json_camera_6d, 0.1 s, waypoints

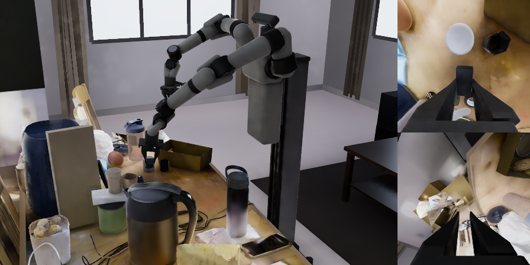R -141 -149 2254, 0 94 33, -36 31 -88, 21. L -206 121 1899, -10 90 42, 99 7 10, 30. Camera 845, 0 -94 -34
{"right": {"position": [-0.141, -0.149, 2.254], "rotation": [0.932, 0.121, -0.342, -0.362, 0.310, -0.879], "gripper": 0.021}, "left": {"position": [-0.206, 0.121, 1.899], "rotation": [-0.061, -0.428, 0.902, 0.993, 0.067, 0.099], "gripper": 0.030}}

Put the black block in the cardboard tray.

{"right": {"position": [-0.141, -0.149, 2.253], "rotation": [0.932, 0.120, -0.342, -0.363, 0.311, -0.878], "gripper": 0.021}, "left": {"position": [-0.206, 0.124, 1.892], "rotation": [-0.081, -0.416, 0.906, 0.991, 0.065, 0.118], "gripper": 0.001}}
